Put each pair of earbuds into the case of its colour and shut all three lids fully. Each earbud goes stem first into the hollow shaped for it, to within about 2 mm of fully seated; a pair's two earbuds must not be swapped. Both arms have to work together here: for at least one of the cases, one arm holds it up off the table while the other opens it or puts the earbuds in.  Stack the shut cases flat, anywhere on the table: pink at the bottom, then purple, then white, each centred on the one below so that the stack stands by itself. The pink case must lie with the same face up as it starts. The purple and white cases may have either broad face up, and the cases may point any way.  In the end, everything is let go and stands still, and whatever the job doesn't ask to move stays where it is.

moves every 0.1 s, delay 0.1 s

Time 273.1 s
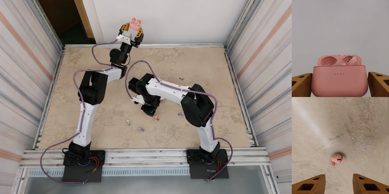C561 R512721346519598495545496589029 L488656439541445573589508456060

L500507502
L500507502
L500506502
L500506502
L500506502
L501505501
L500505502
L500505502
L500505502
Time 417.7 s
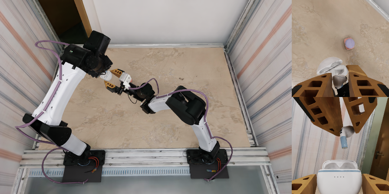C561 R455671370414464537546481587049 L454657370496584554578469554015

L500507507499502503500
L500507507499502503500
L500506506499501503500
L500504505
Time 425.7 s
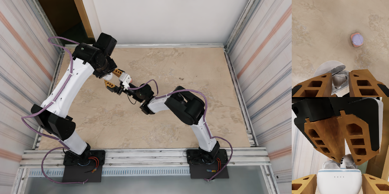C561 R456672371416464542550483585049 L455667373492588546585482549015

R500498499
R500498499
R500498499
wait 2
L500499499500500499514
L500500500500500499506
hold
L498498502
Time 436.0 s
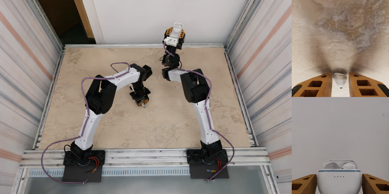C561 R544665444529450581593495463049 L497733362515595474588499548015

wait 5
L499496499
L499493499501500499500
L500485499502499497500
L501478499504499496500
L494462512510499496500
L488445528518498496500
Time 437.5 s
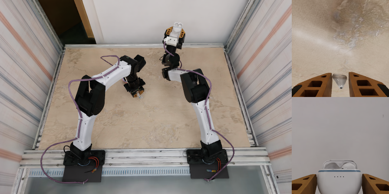C561 R543663443529449581593495463049 L489717373518598493585489552015

R415518495497489489490 L450423558530491504500
R400530493496487486490 L447422552530490505500
R396538489495487484490 L443417546530490505500
R398539486495486483490 L440414542530489506500
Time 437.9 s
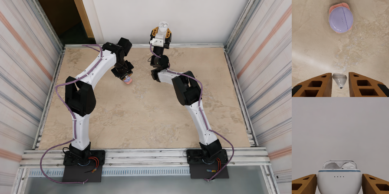C561 R520662439519445581596492472049 L473700390513597518579479558015

R402536481497486483490 L437411535530488507500
R404533476498486483490 L435409530530487508500
R405534469499486483490 L439414521528488508500
R404536464499486482490 L443419515526488508500
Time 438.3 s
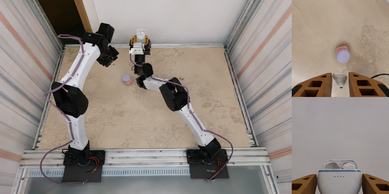C561 R491666431503442582597483485049 L454680400502592540573471562015

R406537458500486482490 L459433510522491505500
R408538454501486482490 L473444507518494502500
R418537454501487484490 L487458505515498500500
R426536456501488485490 L495465505513499499500
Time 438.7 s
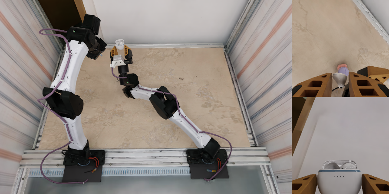C561 R465671416487440579597475497049 L442668402494586551568467565015

R445532468500491488490 L497468505512500499500
R460529478500493490490 L497470505511500499500
R476526491499495492490 L497475505510500499500
R484524498498496493490 L497480505508500500500
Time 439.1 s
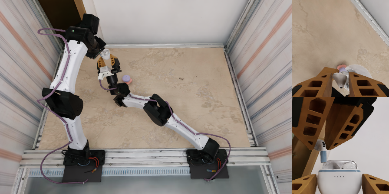C561 R450674404478439576595471505049 L442667402494586551568466565015

R488524502498497493490 L497492505505500500500
R488524502498497493490 L497503504502500501500
R488524502498497493490 L497506504501500501500
R488524502498497493490 L498504506501500501500
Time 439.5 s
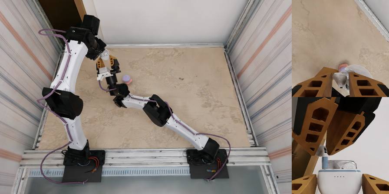C561 R449674403477439576595470505049 L441669401493587549568468566015

R490519501499497494490 L499498507503500500500
R492513501499498496490 L499495508504500500500
R496507501 L499495509505500500500
R498502501 L499495509505500500500
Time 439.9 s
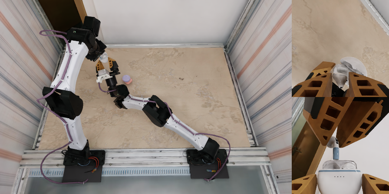C561 R446680403472442576593465507049 L441671401493588547568470566015

L499495509505500500500
R501497500 L499493509505500500500
R502498500 L499493509505500500500
L499493509505500500500
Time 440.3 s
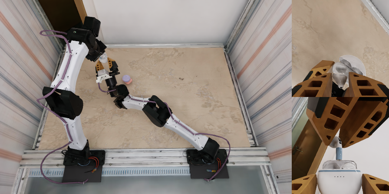C561 R446680404471442576593464508049 L441671401493588547569470566015

L499494508505500500500
L499495505503500500500
L499497502
L499498500
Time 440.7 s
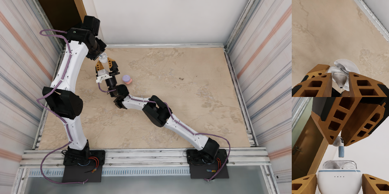C561 R446680404471442576593464508049 L441670403493586550569468565015

L499498500
L499498500
L499498500
hold
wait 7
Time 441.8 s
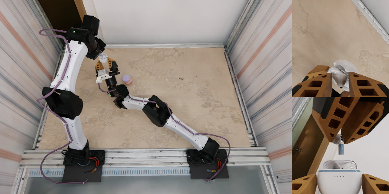C561 R446680403471442576593464508049 L441669403493586551569467565015

L500502499
hold
hold
hold
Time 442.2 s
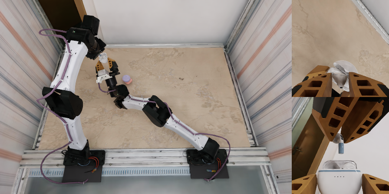C561 R446680403471442576593464508049 L441669403493586551569467565015

hold
L499509501498496499500
L498516503497492497500
L498517503496494498500
L498517503496496499500
L499516502496498500500
L500513500497498500500
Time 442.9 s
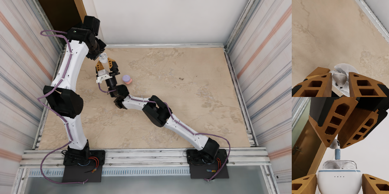C561 R446680403471442576593464508049 L440672404492587549567468567015

L500513500497498500500
L500514500496498500500
L502516499496499500500
L503517498495499500500
L503514498496499500500
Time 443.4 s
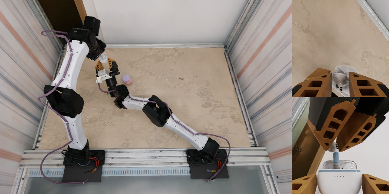C561 R446680403471442576593464508049 L440673404492587548567469568015

L503514498496499500500
L503514498496499500500
L503513497496499500500
L502513497496499500500
L501512497497499500500
L501509498497498500500
L501504500
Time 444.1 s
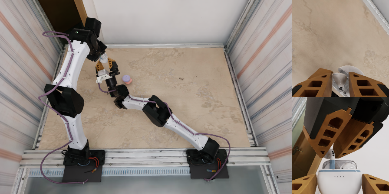C561 R446680403471442576593464508049 L440676404491589546567471569015

hold
L501497500
L501496500
L501496500
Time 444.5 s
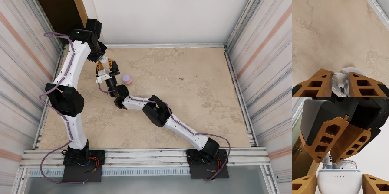C561 R446680404471442576593464508049 L440677404490589544565472570015

L501496500
L501496500
L501496500
L501497500
hold
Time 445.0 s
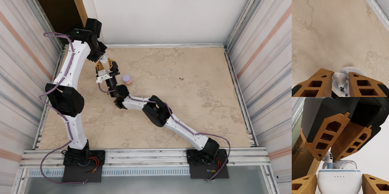C561 R446680403471442576593464508049 L440677404490589544565472570015

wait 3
L502501499500501499500
R501498500 L502502496499501499500
R498499500500499499490 L502502497
R495501499500498498490 L502502497
R492502499500497496490 L502501498
R490503499501496495490 L502501498
R489503499501496494490 L502501498
R489503499501496494490 L502501498
R489504499500497495490 L502501499
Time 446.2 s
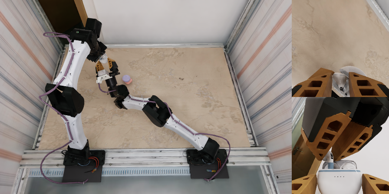C561 R446680403470442576593464508049 L440676403490589544565472570015

R490504500500497495490
R491503500500497495490
R491503499500497495490 L502501498
R491503499500497495490 L502502497499501498500
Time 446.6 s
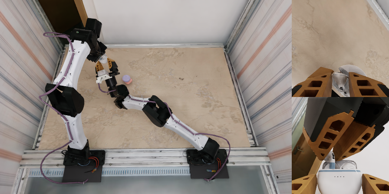C561 R445680403470442576592463509049 L440676403490589544565472571015

R492503500500497496490 L503503496
R494502500500498497490 L502503495498501498500
R495502499 L502503495
R495501498 L502503495
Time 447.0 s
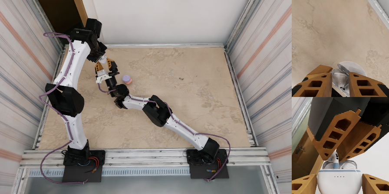C561 R444681404467443575592461510049 L440677403490589544565473571015

R495501498 L502504495498501499500
R496501498 L503506495497501499500
R497501499 L504507495497501499500
R498501500 L504509495496502499500
L505510495496502499500
L506511495496502499500
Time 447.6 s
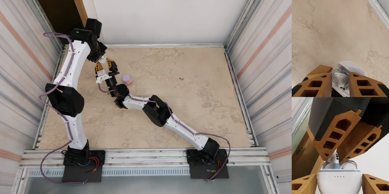C561 R444681404466442575591461511049 L440677403490589544565473571015

L506511495496502499500
L506511495496502499500
L506511495496502499500
L506511495496502499500
L506510495496502499500
R500500500 L500500500500500500500
R500500500500500500490 L500500500
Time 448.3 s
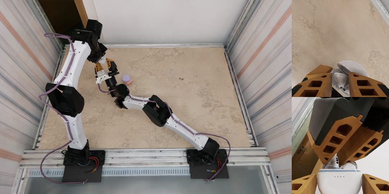C561 R444681404465443574591459511049 L440678403489590543565474571015

hold
hold
R501498500 L501498499
R501497499 L501498499
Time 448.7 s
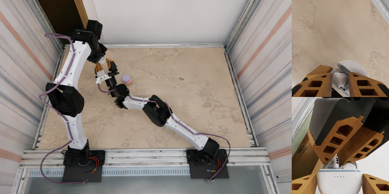C561 R443682404465444575590459512049 L439679403489590542565475571015

R501497499 L501498498
R501498499 L501498499500500499514
R501497499 L501497498500500499507
R501497499 L501497498
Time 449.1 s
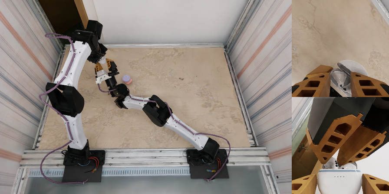C561 R443683404464444575590458512049 L439679403489590543565474571022

R501496497 L501496499
R501496497 L501496499
R501495497 L500496499
R501496497 L500497499
R501496497 L500497499
R501496497 L500497499
R501496497 L499494500
R501496497 L498492500
R501496498 L496488501503499500500
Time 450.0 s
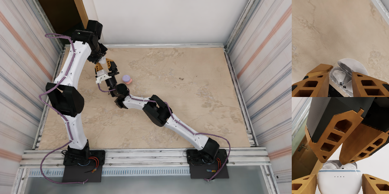C561 R443683405464445575590458512049 L440679403489590543565474571022

R500497499 L492485503504498500500
R501498499 L490482503506497499500
R501499500500501500490 L488477503507496497500
R498494499501495500490 L495470493507490482500
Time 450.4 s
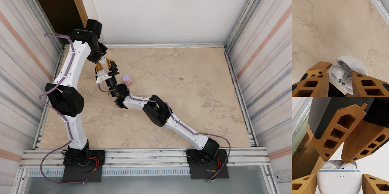C561 R444682404465444575590459511049 L441678402492590542565473570022

R495490498503489500490 L502465484507484468500
R489482493503473498490 L506457473505478456500
R486478490503459495490 L507455464502476450500
R492479485499447491490 L510455461499477448500
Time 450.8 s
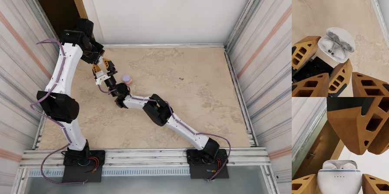C561 R439679400452442566586457525049 L445669393516589544546454576022

R502482485496442488490 L513457460497479447500
R515493481489443484490 L512461465496482453500
R521504475485445481490 L509464469497485459500
R528517466480448476490 L501474483500488474500
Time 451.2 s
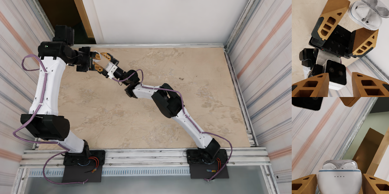C561 R442668395420448531557450565049 L450657376549575544505447585022

R535523460477450474490 L492485494502490486500
R540526463476457474490 L486494507505492497500
R544523469477465476490 L482501514506493503500
R535519485482480482490 L482508520503494505500
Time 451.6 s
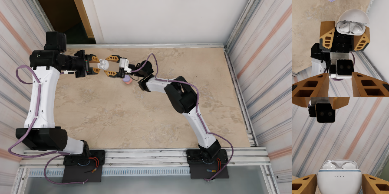C561 R453668383405469494509455589049 L451653369559567545492450586022

R525515499486492488490 L483513524501495505500
R513512511490502494490 L483529533495495504500
R506512518492508497490 L484546542490495504500
R504513521492509498490 L489553543488497504500
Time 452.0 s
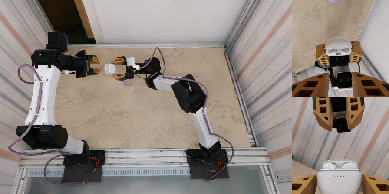C561 R460668378404477482492460591049 L451655370559568543491452587022

R503512521492509498490 L493550539489498505500
R504510521493509499490 L495536530494499505500
R504510521493509499490 L496525524498499505500
R503510520493509499490 L494514520502499505500
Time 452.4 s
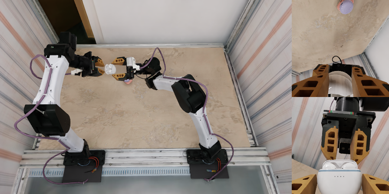C561 R460669378404478482492461592049 L452670378559575529492469595022

R503510519493508499490 L492509518503498505500
R502509518494508499490 L491508518503498504500
R501507515495506499490 L490508518503498504500
R501505512496505500490 L490508517503498504500
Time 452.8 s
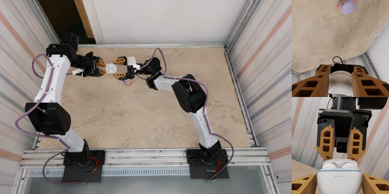C561 R461670380403478486494464593049 L452671378559575529493469595022

R501503509498504500490 L490507516503498504500
R500503505 L490506515503498504500
R500503500 L491503512504498504500
R500502498 L493500508504498503500
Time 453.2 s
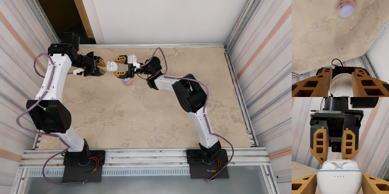C561 R461671383403478492499467594049 L452673381558576529493470595022

R500502498 L495498505503499502500
R499502497 L497499502
R500502498 L497499500
R500502498 L498499500
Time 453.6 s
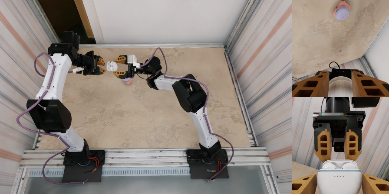C561 R461671383403478492499467595049 L451673382557576531494467594022

R500502498
R500502498
R500502498
R500502498
R500502498
R500502498
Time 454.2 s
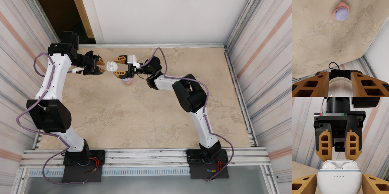C561 R461671383403478491499467594049 L451673382556576531493467594022

R500502499
R500501499
hold
hold
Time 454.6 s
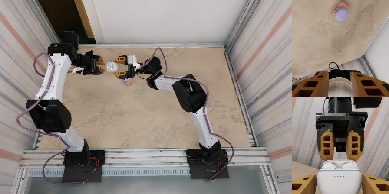C561 R461671383403478490498466594049 L451673382556576531493466594022

hold
R499502501
R499502501
R499502501 L504498498503504502484
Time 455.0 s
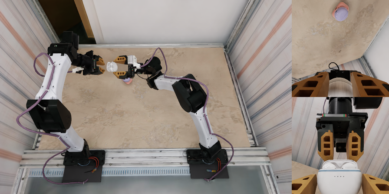C561 R461671382403478490498466594049 L451673382556576531493466594022

R499502501 L507496497506509503484
R499502501 L511494497505508502494
L513492496503506501500
L514493495502504500500
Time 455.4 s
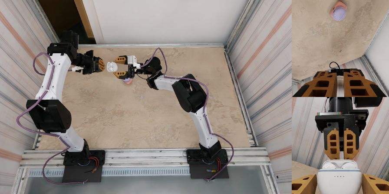C561 R461671383403478490498466594049 L451672383556576532497462593003

L514495494501504500500
L511496493
L509494493501502500500
L509490492502503500500
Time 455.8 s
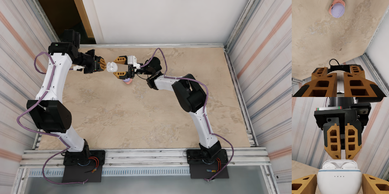C561 R461671383403478490498466594049 L453671383557576532499461592003

L510487490503503500500
L510484489504503499500
L511483488505503499500
L514484488504504499500
L519486490504505499500
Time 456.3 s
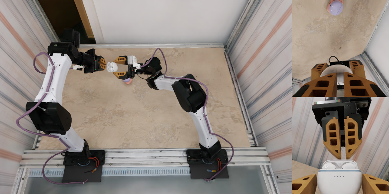C561 R461671383403478490498466594049 L454668382557575534500458591003

L517491492502505499500
L513493493502504499500
L505490493503501499500
L501487492503500499500
